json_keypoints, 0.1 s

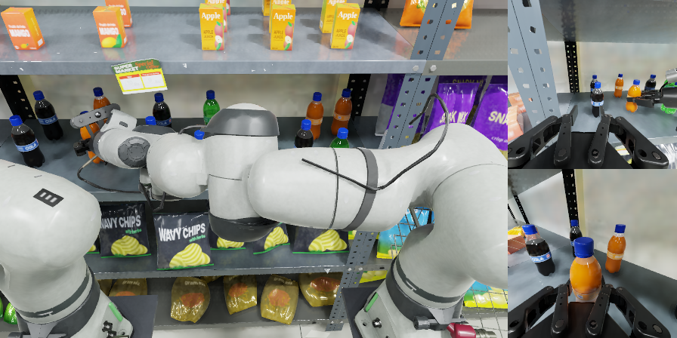R 552 432 74, 72 57 -38, 62 -78 0, 55. L 376 654 153, 98 -11 -18, -12 -99 0, 49. Camera -328 13 690, 76 -5 -64, -5 -100 2
{"right": {"points": [464.8, 363.7, 120.1, 528.4, 461.9, 74.0, 575.0, 403.1, 74.1]}, "left": {"points": [259.3, 667.6, 175.3, 372.4, 619.4, 153.3, 380.4, 688.4, 153.0]}}

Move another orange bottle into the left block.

{"right": {"points": [467.7, 364.7, 117.8, 543.8, 447.6, 72.7, 565.7, 420.1, 72.8]}, "left": {"points": [259.4, 668.3, 175.6, 372.7, 619.9, 154.2, 380.7, 689.7, 153.9]}}
